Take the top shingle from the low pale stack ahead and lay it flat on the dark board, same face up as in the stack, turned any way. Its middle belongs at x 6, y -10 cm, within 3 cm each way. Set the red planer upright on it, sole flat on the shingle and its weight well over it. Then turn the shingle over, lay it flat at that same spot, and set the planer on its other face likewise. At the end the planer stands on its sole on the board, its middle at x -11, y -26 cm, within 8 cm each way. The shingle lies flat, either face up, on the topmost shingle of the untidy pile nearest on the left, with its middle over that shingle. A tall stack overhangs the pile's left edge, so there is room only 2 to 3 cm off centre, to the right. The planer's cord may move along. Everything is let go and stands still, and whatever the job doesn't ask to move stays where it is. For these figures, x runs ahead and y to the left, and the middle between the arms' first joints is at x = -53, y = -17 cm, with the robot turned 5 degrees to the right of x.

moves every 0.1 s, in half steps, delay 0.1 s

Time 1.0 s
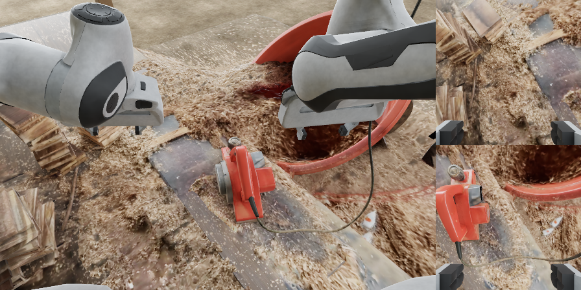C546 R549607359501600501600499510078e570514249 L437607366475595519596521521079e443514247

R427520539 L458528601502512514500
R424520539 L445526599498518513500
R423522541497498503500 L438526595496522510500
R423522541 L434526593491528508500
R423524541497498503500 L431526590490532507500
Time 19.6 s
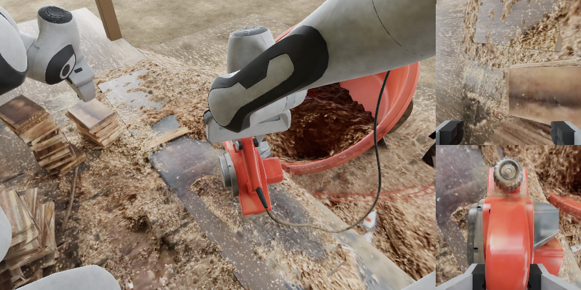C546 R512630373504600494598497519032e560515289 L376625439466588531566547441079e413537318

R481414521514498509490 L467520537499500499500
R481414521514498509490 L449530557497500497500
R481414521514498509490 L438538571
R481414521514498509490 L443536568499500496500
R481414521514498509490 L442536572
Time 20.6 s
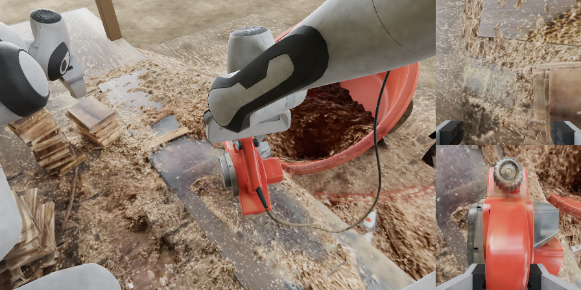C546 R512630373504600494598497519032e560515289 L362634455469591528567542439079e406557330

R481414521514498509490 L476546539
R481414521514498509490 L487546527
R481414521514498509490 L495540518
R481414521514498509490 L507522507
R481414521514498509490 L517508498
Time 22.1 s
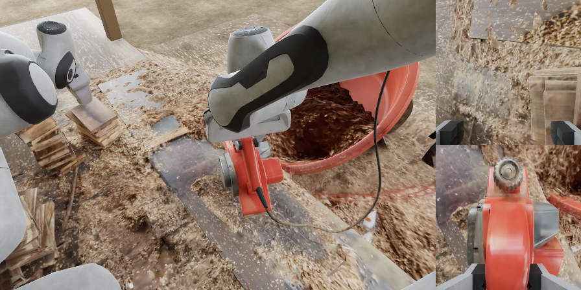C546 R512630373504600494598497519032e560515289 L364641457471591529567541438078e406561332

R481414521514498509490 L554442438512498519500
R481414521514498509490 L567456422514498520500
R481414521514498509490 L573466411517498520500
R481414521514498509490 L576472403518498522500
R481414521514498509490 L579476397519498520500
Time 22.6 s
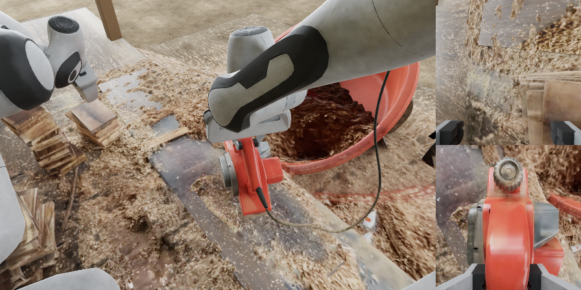C546 R512630373504600494598497519032e560515289 L373633451462586535563552442078e413548327

R481414521514498509490 L580478393521498519500
R481414521514498509490 L582480392521498516500
R481414521514498509490 L582486392519498515500
R481414521514498509490 L583490393521498513500
R481414521514498509490 L579494397520500512500
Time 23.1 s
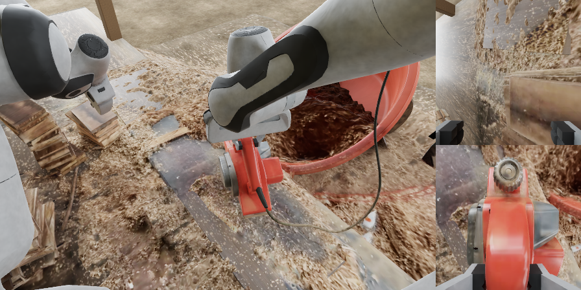C546 R512630373504600494598497519032e560515289 L386632439449575543554567448078e425537321

R481414521514498509490 L563494415515500505500
R481414521514498509490 L551496423513500502500
R481414521514498509490 L538494430510498502500
R481414521514498509490 L533496433511498503500
R481414521514498509490 L530496438508498503500
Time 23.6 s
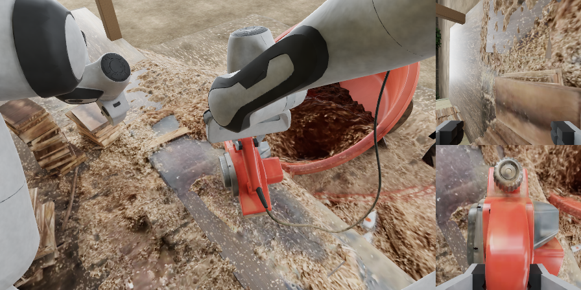C546 R512630373504600494598497519032e560515289 L396632430445567550548574453078e433531316

R481414521514498509490 L528494443508498503500
R481414521514498509490 L524494447507498502500
R481414521514498509490 L520494451507498502500
R481414521514498509490 L518494452
R481414521514498509490 L517496454506498500500
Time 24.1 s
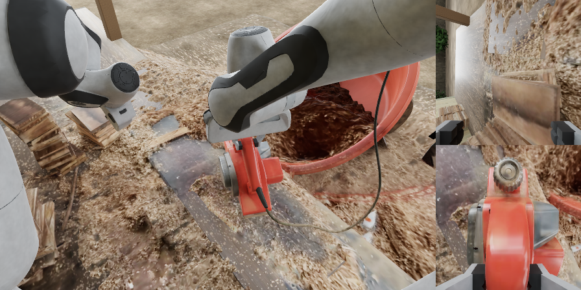C546 R512630373504600494598497519032e560515289 L400632425442563552546577456078e435529313

R481414521514498509490 L517496454
R481414521514498509490 L512496458
R481414521514498509490 L511496462
R481414521514498509490 L506494466
R481414521514498509490 L505494468
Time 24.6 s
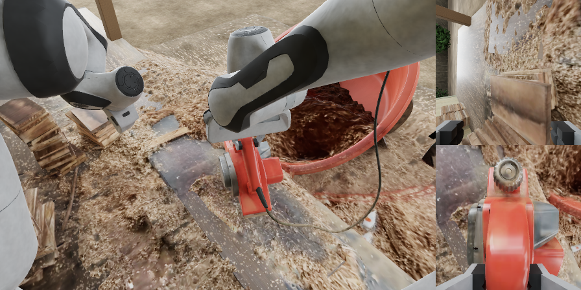C546 R512630373504600494598497519032e560515289 L402632423442562552545578457078e436528312

R481414521514498509490 L504496469
R481414521514498509490 L504496469
R481414521514498509490 L503496472
R481414521514498509490 L505496479
R481414521514498509490 L503498489
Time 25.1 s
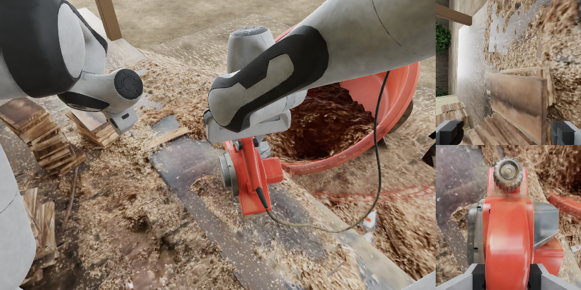C546 R512630373504600494598497519032e560515289 L402632420442562552546578458078e436527310

R481414521514498509490 L502500496
R481414521514498509490
R481414521514498509490 L498504504
R481414521514498509490 L500504506
R481414521514498509490 L500504506
R481414521514498509490 L500504506
R481414521514498509490 L500504506
R481414521514498509490 L500504506
R481414521514498509490 L500504506
R481414521514498509490 L500504506
R481414521514498509490 L500502506
R481414521514498509490 L500502506
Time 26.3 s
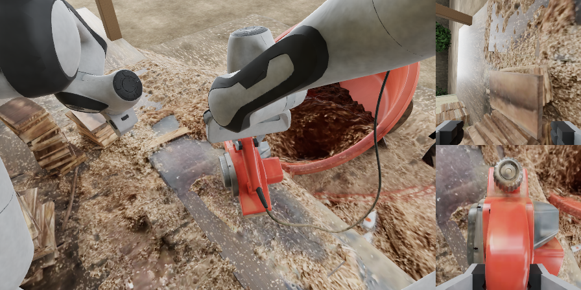C546 R512630373504600494598497519032e560515289 L403632419442562552546578458078e436526308

R481414521514498509490 L500500506
R481414521514498509490 L500500506
R481414521514498509490 L500500506
R481414521514498509490
R481414521514498509490
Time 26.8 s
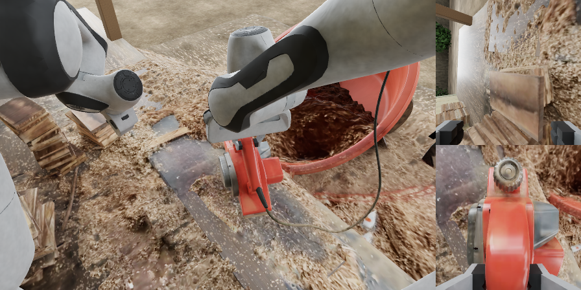C546 R512630373504600494598497519032e560515289 L403632419442562553546578459078e437526309

R481414521514498509490
R481414521514498509490
R481414521514498509490
R481414521514498509490 L496526501503504503500
R481414521514498509490 L490550504506506506500
R481414521514498509490 L486570505507506507500
R481414521514498509490 L483580508507506507500
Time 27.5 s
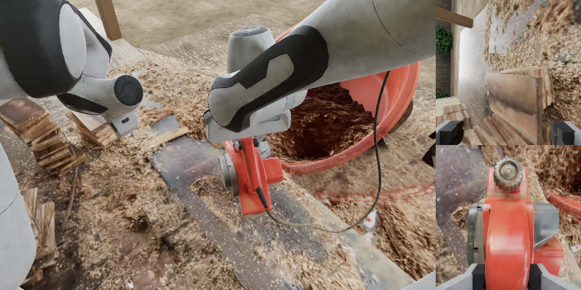C546 R512630373504600494598497519032e560515289 L403635420442560555544580459078e437527311

R481414521514498509490 L483570511506504506500
R481414521514498509490 L483556514506504506500
R481414521514498509490 L480532522507502507500
R481414521514498509490 L477514528508500506500
R481414521514498509490 L474502531508498506500
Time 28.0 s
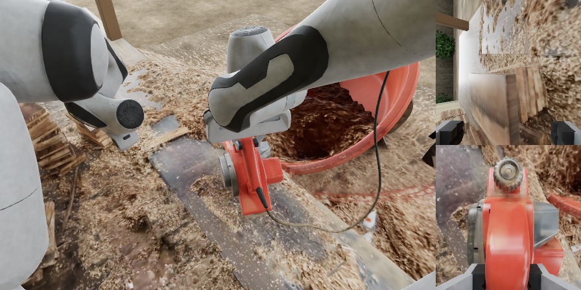C546 R512630373504600494598497519032e560515289 L401647420443558558540582458078e438533318

R481414521514498509490 L472496529507498504500
R481414521514498509490 L475496526506498503500
R481414521514498509490 L481496521
R481414521514498509490 L484496518
R481414521514498509490 L485496517
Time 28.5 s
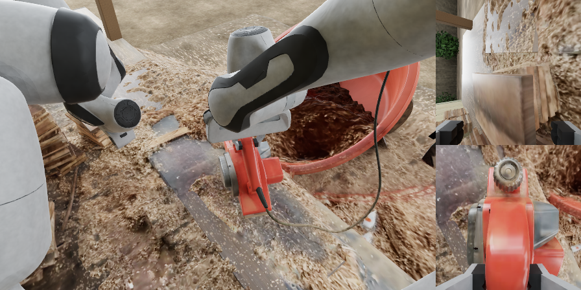C546 R512630373504600494598497519032e560515289 L397647424442556559539583460078e437536321

R481414521514498509490 L485496517
R481414521514498509490 L488496514
R481414521514498509490 L490494512
R481414521514498509490 L493496510
R481414521514498509490 L496496507
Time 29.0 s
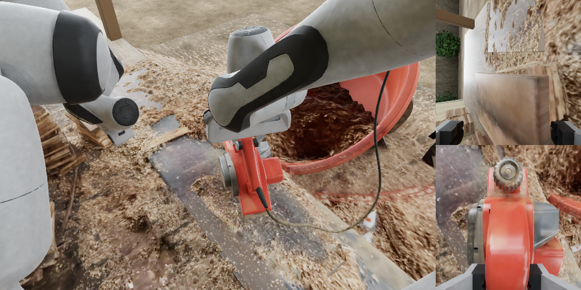C546 R512630373504600494598497519032e560515289 L395646426441555559539584462078e437537322

R481414521514498509490 L497498506
R481414521514498509490 L498498504
R481414521514498509490 L498498504
R481414521514498509490 L497498503
R481414521514498509490
R481414521514498509490
R481414521514498509490
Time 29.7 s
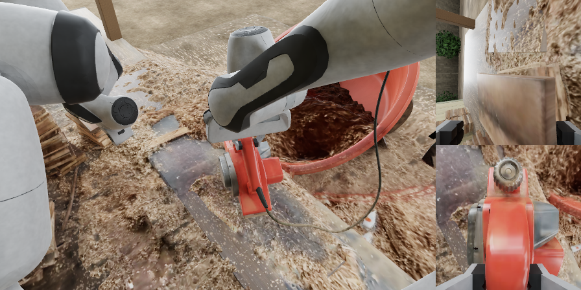C546 R512630373504600494598497519032e560515289 L394646427441555560539584462078e436537322

R481414521514498509490
R481414521514498509490
R481414521514498509490
R481414521514498509490
R481414521514498509490
R481414521514498509490
R481414521514498509490 L500494500
R481414521514498509490 L500488500
R481414521514498509490 L500480500
R481414521514498509490 L500474500
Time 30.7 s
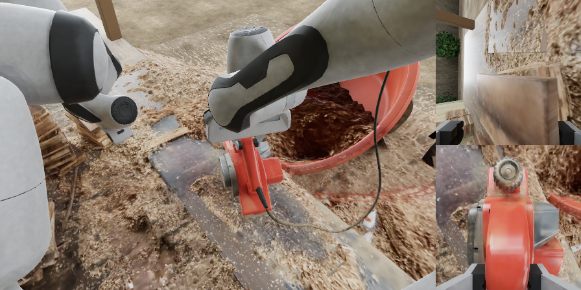C546 R512630373504600494598497519032e560515289 L394646427441555560539584461078e436537322

R481414521514498509490 L500464497
R481414521514498509490 L499458496
R481414521514498509490 L496450496
R481414521514498509490 L493444496
R481414521514498509490 L490440496
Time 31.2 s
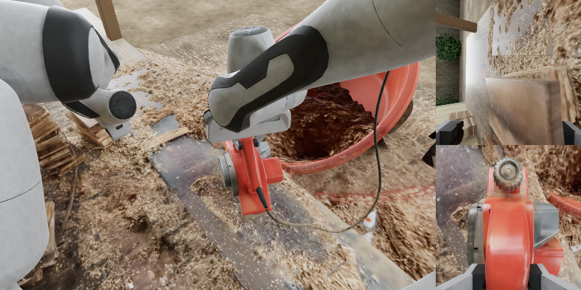C546 R512630373504600494598497519032e560515289 L394641429442554561537584461078e435535320

R481414521514498509490 L487438495
R481414521514498509490 L490454493
R481414521514498509490 L493470490
R481414521514498509490 L496486487
R481414521514498509490 L498494486
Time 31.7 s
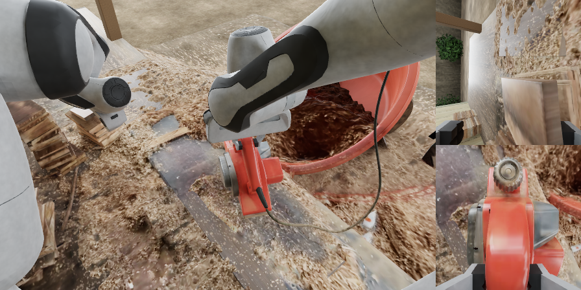C546 R512630373504600494598497519032e560515289 L393633430442554561537584461078e434532317

R481414521514498509490 L500496486
R481414521514498509490 L502496487
R481414521514498509490 L502496490
R481414521514498509490 L504496493
R481414521514498509490 L504498496
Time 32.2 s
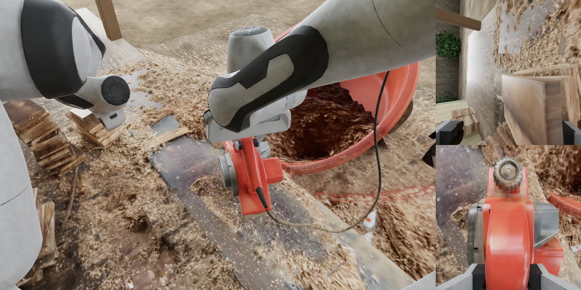C546 R512630373504600494598497519032e560515289 L392633429441555559539583461078e434532316

R481414521514498509490 L504498499
R481414521514498509490
R481414521514498509490
R481414521514498509490
R481414521514498509490
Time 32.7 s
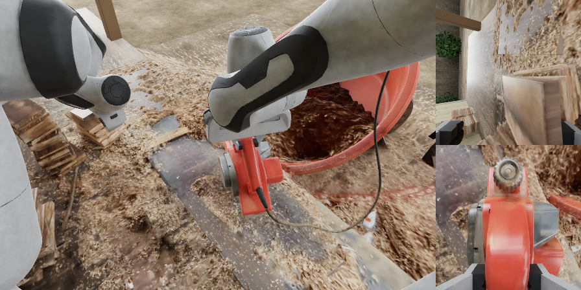C546 R512630373504600494598497519032e560515289 L393632428442555560539583461078e434531316

R481414521514498509490
R481414521514498509490
R481414521514498509490
R481414521514498509490
R481414521514498509490
R481414521514498509490
R481414521514498509490
R481414521514498509490
R481414521514498509490
R481414521514498509490
R481414521514498509490
R501414513514496509490 L498502504501500501460
R524414505514494509490 L498502504501500501460
R551414493514490509490 L500502503501500501460
R573414483514490509490 L500502503500500500460
R561412486515492507490 L500502503500500500479
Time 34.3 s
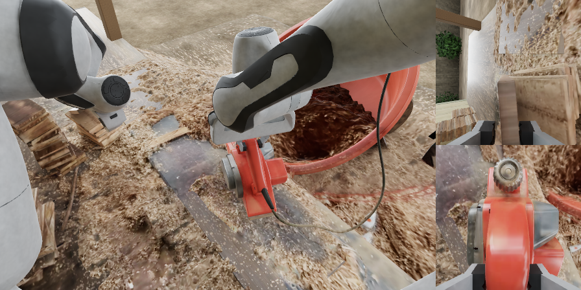C546 R516631372503600493598498522032e560515287 L393632428441555560539584461017e434531316

R565412482517490509490 L501504501500500500487
R566412479518490510490 L501504501500500500487
R548412487518490510490 L501504501500500500487
R556414486520490509490 L501500501
R563416484520490509490 L501496501
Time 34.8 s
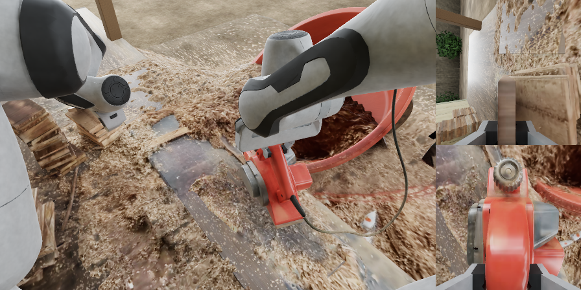C546 R530630366504600491596499527032e564513278 L393632428441555560539584461013e434531316

R548418493520492509490 L501496501
R557420490520490509490 L501476501
R564420489520490509490 L501456501
R551420496521490510490 L501454501
R555420494521490510490 L524444491496504498490
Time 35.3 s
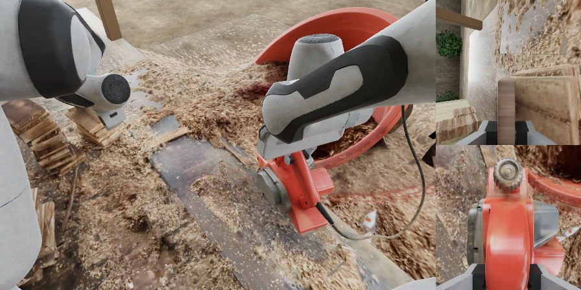C546 R542630360504599491595499532032e567512270 L393631429441554559539584462013e434531315

R560422493521490508490 L544440480494506497490
R552422497521490508490 L571454468493510496490
R547424500521492508490 L589472454492512494490
R538424505521492505490 L593488447490512493490
R522424515521494505490 L593498444487510493490
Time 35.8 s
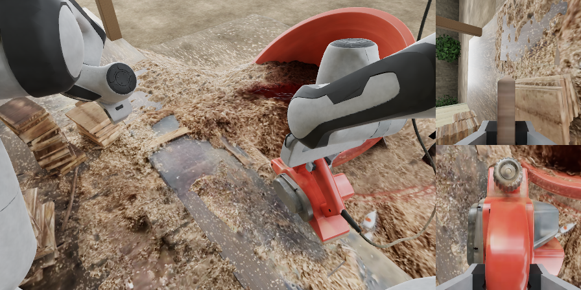C546 R553629355502600491593502536032e569512262 L402625428444557561539582459013e436527311

R509424521521494505490 L592500446489510494490
R502424526520496503490 L588498447489508494490
R499424528520496503490 L588496447490508496490
R499426531520498503490 L588496447490508496490
R499426531520498503490 L586498445490510496490
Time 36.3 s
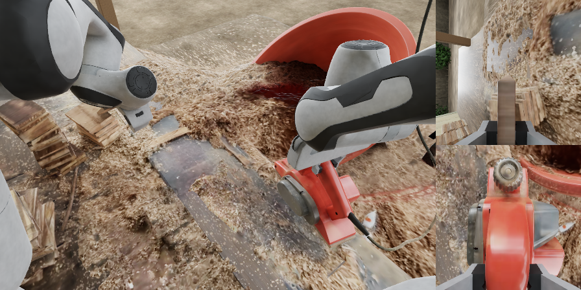C546 R555629353501600491593502537032e570512259 L419628422450563560540578452012e439524306

R498426530520498503490 L589504443489510494490
R498426530520498503490 L593510441487510493490
R498426530520498503490 L592512443487510493490
R498426530520498503490 L590504447489510494490
R498426530520498503490 L587498450490510496490
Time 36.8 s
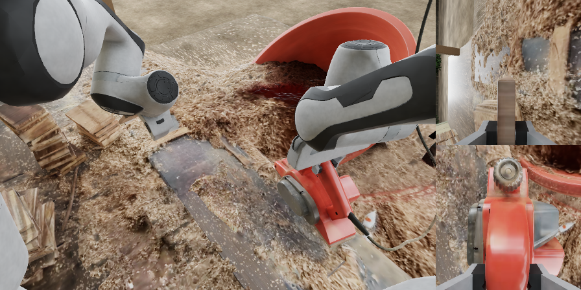C546 R555629353501600491593502537032e570512259 L436632415457568559541573445013e441522303

R498426530520498503490 L583494451492510497490
R498426530520498503490 L582494452492510497490
R498426530520498503490 L583498454492510497490
R498426530520498503490 L576498458492508497490
R498426530520498503490 L567514472493506498490
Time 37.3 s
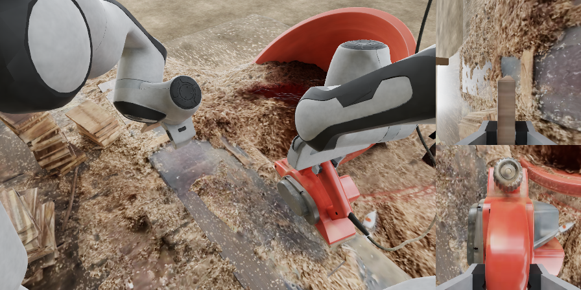C546 R555629353501600491593502537032e570512259 L453635408463573558540568439013e444522301

R498426530520498503490 L557524484496506498490
R498426530520498503490 L543530495
R498426530520498503490 L532536505
R498426530520498503490 L527534513
R498426530520498503490 L522528520
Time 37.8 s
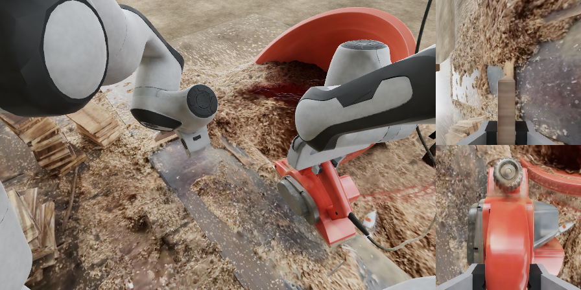C546 R555629353501600491593502537032e570512259 L462641405466575556539566436013e447523303

R498426530520498503490 L521522522
R498426530520498503490 L517512520
R498426530520498503490 L514508517
R498426530520498503490 L510508516
R498426530520498503490 L508508514
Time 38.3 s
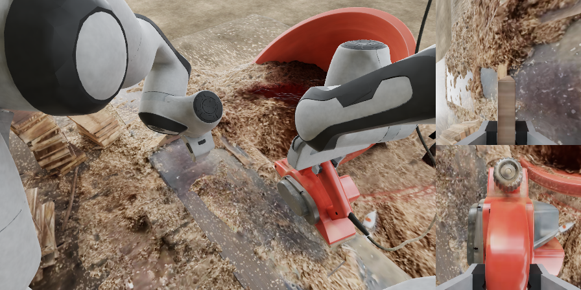C546 R555629353501600491593502537032e570512259 L465647406466576555540565435013e450526307

R498426530520498503490 L507510513
R498426530520498503490 L508510512
R498426530520498503490 L508504512
R498426530520498503490 L508498512
R498426530520498503490 L508494512
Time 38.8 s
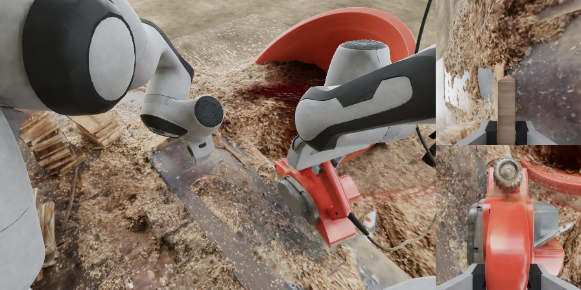C546 R555629353501600491593502537032e570512259 L465650406465576555540565436013e450528309

R498426530520498503490 L508490512
R498426530520498503490 L507490510
R498426530520498503490 L504494504
R498426530520498503490
R498426530520498503490
